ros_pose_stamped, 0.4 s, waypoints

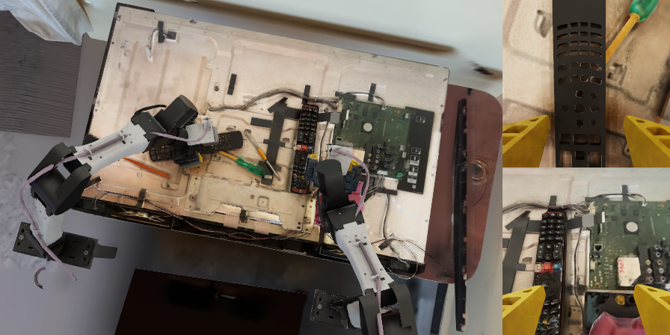R 362 -262 116, 71 4 -70, 7 -100 1, 79. L 341 97 31, 8 -42 -91, -93 -36 8, 66. Camera 57 -118 1471, 18 4 -98, 22 -98 0
right_pose: {position: {x: 0.3615, y: -0.2617, z: 0.1155}, orientation: {x: -0.922, y: -0.034, z: -0.386, w: 0.008}}
right_gripper: {position: 0.0790}
left_pose: {position: {x: 0.3411, y: 0.0973, z: 0.0314}, orientation: {x: 0.810, y: -0.545, z: 0.153, w: 0.154}}
left_gripper: {position: 0.0655}

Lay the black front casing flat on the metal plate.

right_pose: {position: {x: 0.3601, y: -0.2613, z: 0.1250}, orientation: {x: -0.919, y: -0.040, z: -0.393, w: 0.013}}
right_gripper: {position: 0.0795}
left_pose: {position: {x: 0.3414, y: 0.1015, z: 0.0163}, orientation: {x: 0.816, y: -0.539, z: 0.136, w: 0.160}}
left_gripper: {position: 0.0647}
